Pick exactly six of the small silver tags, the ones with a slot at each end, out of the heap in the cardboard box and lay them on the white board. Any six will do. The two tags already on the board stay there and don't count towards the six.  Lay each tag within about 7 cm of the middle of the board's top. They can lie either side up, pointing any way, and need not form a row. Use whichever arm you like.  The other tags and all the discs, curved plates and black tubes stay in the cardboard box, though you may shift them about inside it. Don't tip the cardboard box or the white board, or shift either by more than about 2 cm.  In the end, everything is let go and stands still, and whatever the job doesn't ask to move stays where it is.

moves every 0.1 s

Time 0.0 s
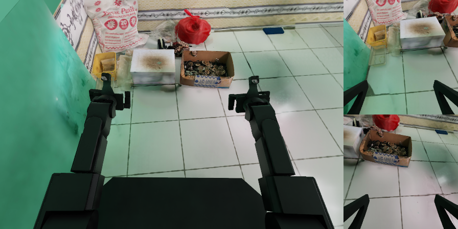C560 R576633347511552585599484498099e580610229 L441633349493553585599512501099e433611232

B504498499
L499501499 B509496499
L499501499 B513494499
B517492499
L499501499 B518491499
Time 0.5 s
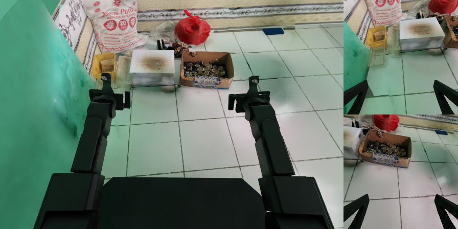C559 R579625350510552585599484498100e582603232 L443625353493553585599512501099e435603236

L499501499 B519491499
B519491499
B519491499
B518491499
B518491499
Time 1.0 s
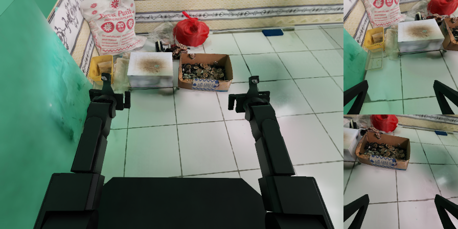C560 R575629351510552585599484498100e578606233 L439628353493553585599512501099e431607236

B518491499
B518491499
B519491499
B519491498
B519491498
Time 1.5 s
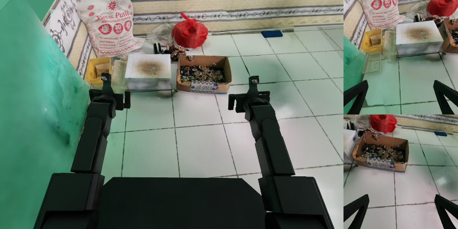C560 R578632351510552585599484498100e581609233 L443631353493553585599512501099e435610236

B519491499
B518491499
B518491499
B518491499
B518491499
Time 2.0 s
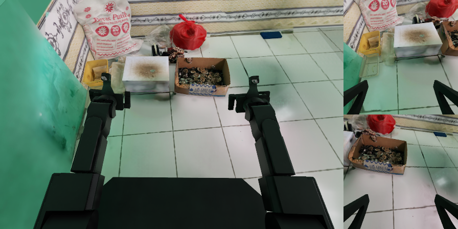C559 R577630355511552585599484498100e580608237 L442630358493553585599512501099e433608240

B519491499
B519491499
B519491499
B518490498
B518490498
